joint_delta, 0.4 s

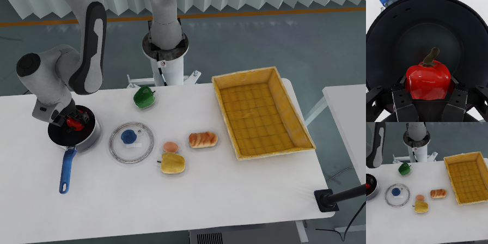R joints -28 27 -14 -117 10 143 -66, 447 -396 67, -1 0 -100, -45 -89 1, 57. Camera 926 -50 882, -45 6 -89, 14 99 0

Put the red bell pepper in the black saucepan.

R496516506502506515496460
